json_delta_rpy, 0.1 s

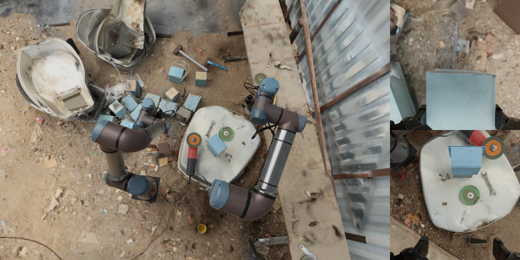R 446 -279 424, -1 0 -100, 71 71 -1, 88. L 495 340 -44, 0 0 -100, -86 51 1, 87. Camera -58 -27 1615, 30 4 -95, 13 -99 0

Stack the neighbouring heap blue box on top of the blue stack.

{"left": {"grip": 1.00}}
